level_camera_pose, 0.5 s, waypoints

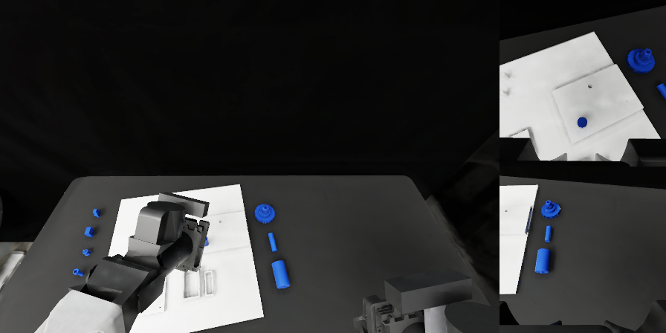R 218 456 41, -12 72 68, 99 1 17, 49. L -123 525 187, 17 76 63, 97 0 -26, 34. Camera 621, 1 76 65, 100 -2 0
R554614260488572568599501517049 L469631297517576563597500474034

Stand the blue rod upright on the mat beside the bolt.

R554614260488572568599500517049 L472643307516576562597500475034
